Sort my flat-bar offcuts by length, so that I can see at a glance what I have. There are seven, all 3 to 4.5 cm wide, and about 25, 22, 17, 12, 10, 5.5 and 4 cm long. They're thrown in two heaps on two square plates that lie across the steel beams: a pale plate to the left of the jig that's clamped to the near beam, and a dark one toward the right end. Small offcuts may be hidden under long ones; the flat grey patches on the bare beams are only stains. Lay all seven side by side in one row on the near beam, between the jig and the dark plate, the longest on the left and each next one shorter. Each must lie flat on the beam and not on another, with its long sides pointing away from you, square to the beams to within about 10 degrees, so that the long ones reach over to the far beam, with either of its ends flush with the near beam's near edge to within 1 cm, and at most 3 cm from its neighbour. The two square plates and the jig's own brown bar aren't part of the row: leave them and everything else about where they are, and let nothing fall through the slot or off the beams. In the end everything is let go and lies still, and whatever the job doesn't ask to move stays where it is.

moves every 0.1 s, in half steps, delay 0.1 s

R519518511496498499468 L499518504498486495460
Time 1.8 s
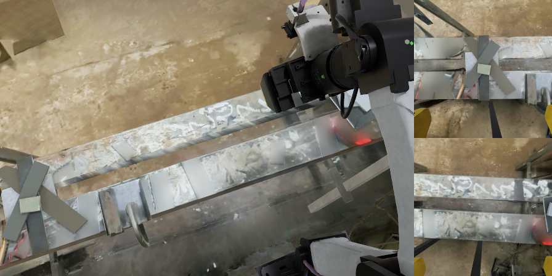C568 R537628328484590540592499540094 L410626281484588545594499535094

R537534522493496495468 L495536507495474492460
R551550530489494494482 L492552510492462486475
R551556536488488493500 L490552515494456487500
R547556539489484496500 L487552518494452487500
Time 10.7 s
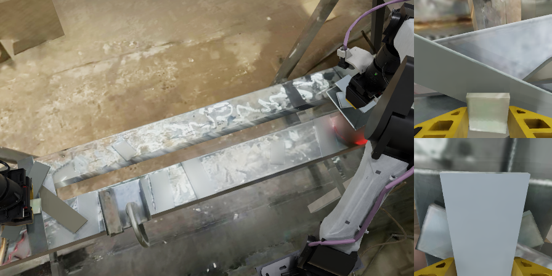C568 R593696357501600497580502560042 L405695290501600498480502598031

R499500502500500500460 L501500503500502500470
R499500502500500500460 L501500503500502500470
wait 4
R499472502 L500470500
R499442502 L500442500
R486426493502502501490 L521430506502514501490
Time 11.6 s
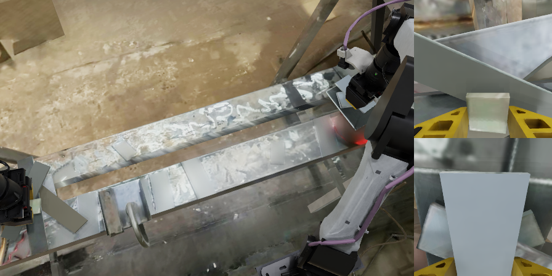C568 R593694356500600495580503560042 L405693290502600497480503598031

R473418488505506498490 L542428507504528501490
R452428474505508498490 L568440506504540501490
R439426464508510496490 L581446507504546501490
R429434463510512497490 L581458511506546502490
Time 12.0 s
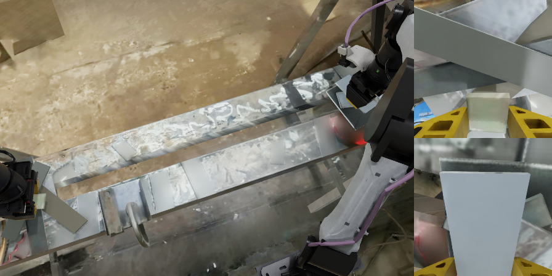C568 R590690353499600493581505558042 L412687291502600496492504600031

R430444465510512495490 L582468509506546502490
R433458468512514496490 L580476509506546502490
R434466471512516496490 L581482505504546501490
R434468475515516495490 L580484504504546501490
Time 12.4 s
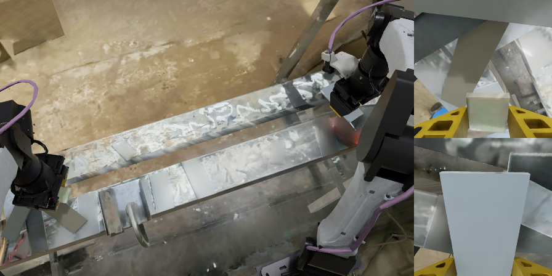C568 R578686345499600490583506555042 L426684295501600497516503599031

R436468478517516496490 L580484504504546500490
R436468478518516496490 L580484504506544500490
R436470478518516496490 L579484506506544500490
R435472480518516496490 L581484507506546500490
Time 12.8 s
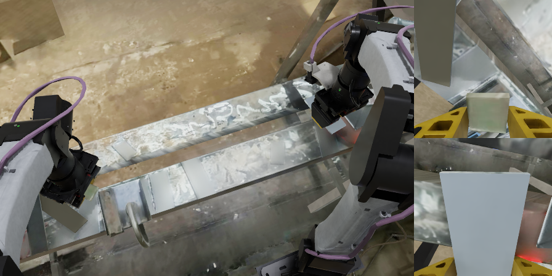C568 R568685338500600490586505551042 L439684297501600496539503592031

R433474479518516498490 L579484510506546500490
R433474479518518498490 L579484512506546500490
R434476477517518500490 L577484518506546500490
R432476477517518500490 L578490521506546500490
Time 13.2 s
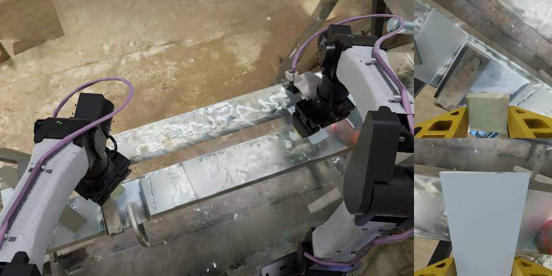C568 R557684331501600491588503547042 L453683298500600497560502580031

R432478477517518500490 L578494519504546500490
R430482476515518501490 L577498516503546499490
R430486476515518501490 L577500518503546499490
R433496475515520501490 L577506518503546499490
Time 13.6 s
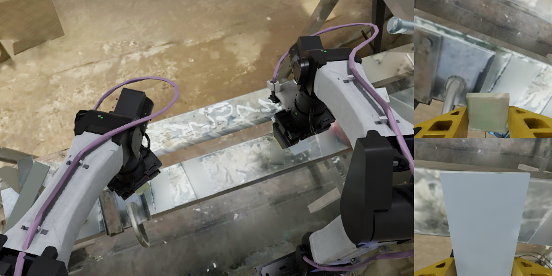C568 R547684325503600492590501544042 L466684301500600498577502564031

R433502475516520502490 L577512516503546499490
R442512483516520504490 L567524514504544500490
R452516493518520504490 L554530516505540498490
R463516503518518504490 L539528517507534498490
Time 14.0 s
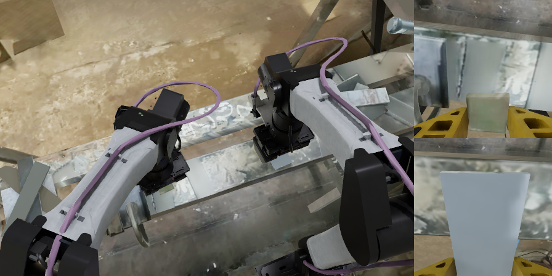C568 R537688317504600491592499539042 L478687302499600496589503545031

R474516514518514504490 L523528519508522496490
R482514521519510507490 L515524518508514496490
R487514523517506506490 L508524514508508496490
R488512521515504506490 L505526508505506498490
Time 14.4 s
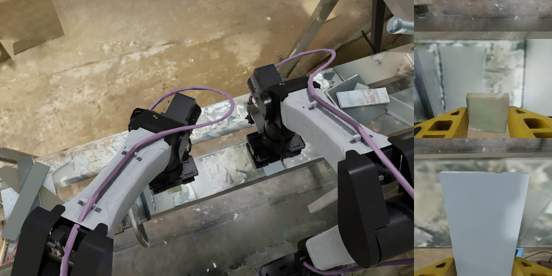C568 R535692316504600493594499534042 L481692303499600497593502536031

R488510521513504505490 L503524503504506500490
R489510519513502505490 L504522506505504498490
R490514515511502504490 L503522503505504498490
R491514514509502504490 L503522503505504498490
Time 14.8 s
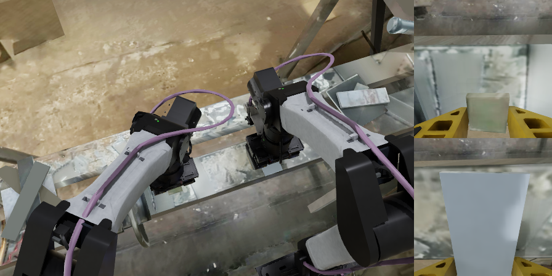C568 R535695316503600495594498534042 L481695303499600497593502536031

R490510515509502504490 L503518503
R489504517509502504490 L502512505
R489498517511502504490 L504506506
R490496515509502504490 L503504503
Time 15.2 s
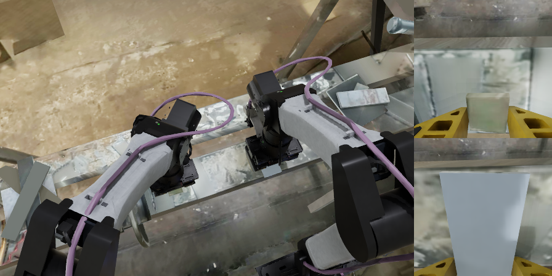C568 R535697317503600495594498533042 L481697303500600498594501535031

R491496514509502504490 L503504503
R491496512509500504490 L501504503
R491496512509500504490 L502504501
R491494512509500504490 L503504503
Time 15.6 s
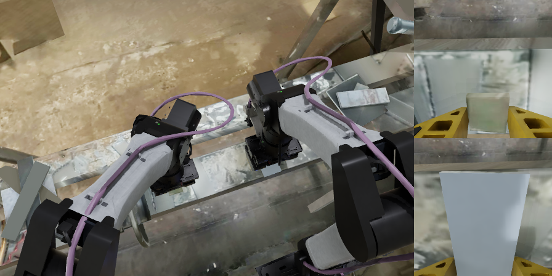C568 R534697317503600495594498533042 L481697304500600498594501535031

R491494514509500504490 L502504501
R491494514509500504490 L502504501
R491494514509500504490 L502504501
R491494514509500504490 L502504501
R491494514509500504490 L502504501
R493494512507502503490
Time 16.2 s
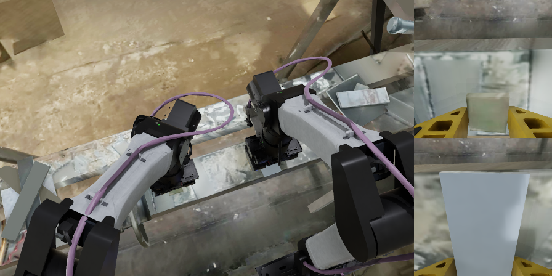C568 R534697317503600496594498533042 L481698304500600498594501535031

R495494509506502502490
R496494505 L503498503
R497494503 L502496501
R499492504
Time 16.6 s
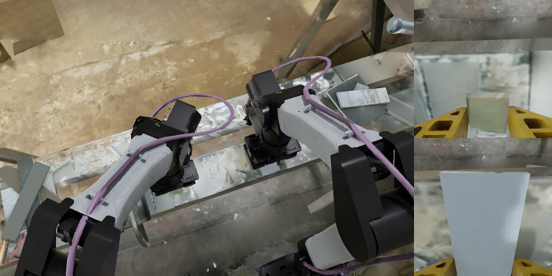C568 R534697318503600497594498533042 L481698304500600499594500534031

R499492504
R499494504
R499494504
R499494504
R499492504
R499494504
R499494504
R499494504
R494496500504496501490 L499498497
R491496496504492501490 L495500496
R489498496504492501490 L495498496
R494500498504494501490 L497498501
R497504501 L500498504
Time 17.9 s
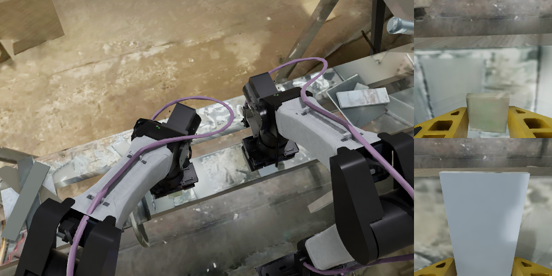C568 R533698317503600498594498535042 L481699302499600497594501534031

R499506502 L500502506
R499506504 L500504506
R500500500500500500490 L500500500500500500490
R500500500 L500500500
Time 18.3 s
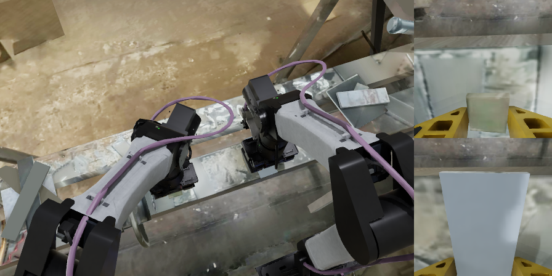C568 R533699317502600498594498535042 L481699302500600498594501534031

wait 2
R500502500
R500504500
R500504500500500500514 L499500502500500500514
R500504500500500500511 L499500502500500500511
R501504498500500500510 L501500503500500500510
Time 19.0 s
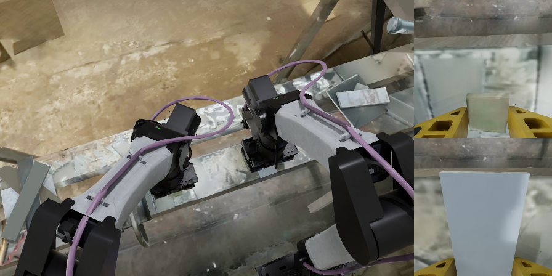C568 R532699317502600499594498535047 L481699302500600498594501534036

R501504498
R501504496
R501504496
R501474496 L499470502
R501446496 L499440502
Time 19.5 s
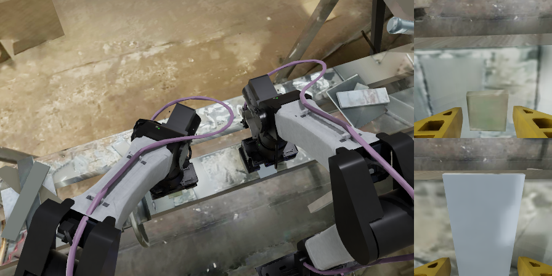C568 R532699317502600499594498535053 L481699302499600497594501534041

R493428495 L485420499503506499513
R484422496 L471408498507512498513
R473438486 L445418488506516500507
R468452477494502498500 L425434489506518500500
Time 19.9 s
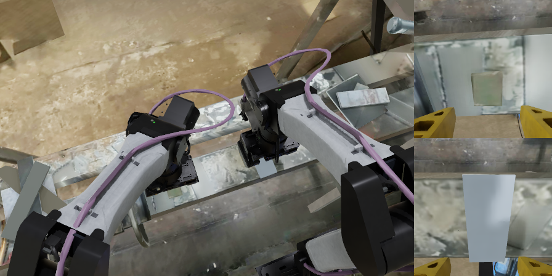C568 R530689318501600501593498536053 L479688302501600500596500529053

R460462475493504497500 L411458488506518502500
R455466477496506499500 L404478481503522503500
R450472479496506499500 L404490477503524503500
R448480480496508499500 L406494482505526504500
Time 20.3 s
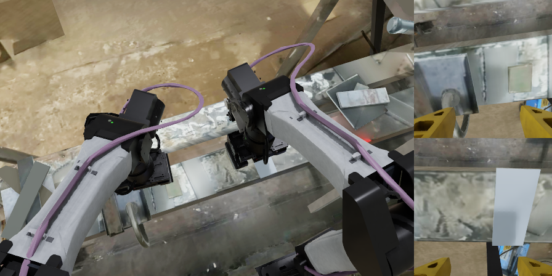C568 R523684315502600500593498537053 L467683301501600502597498524053

R447486482498508499500 L409494487507526503500
R446492484496508499500 L410494494510526502500
R447498482496508499500 L410494496510526502500
R444500483497508497500 L410496496511528500500
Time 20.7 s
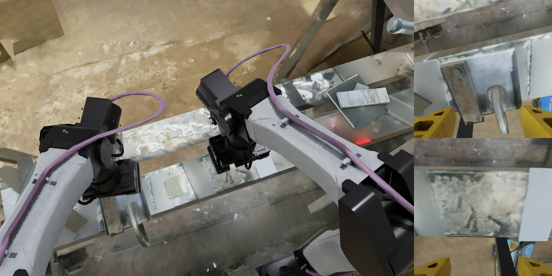C568 R514682312501600500593499537053 L452683297501600502599499515053

R444500485497508497500 L412492495513528500500
R443500487497508497500 L415490494513528500500
R445500488499510497500 L417482494513528500500
R445500486499508497500 L418478497513530500500
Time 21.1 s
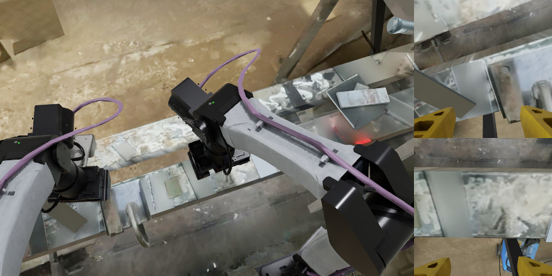C568 R505682309501600500593499537053 L437682295501600505600499505053

R445500486499508497500 L419478495511530500500
R443500487499508497500 L419476495511530500500
R445504488499508497500 L418470497513528499500
R445504486497508497500 L418466501515528499500
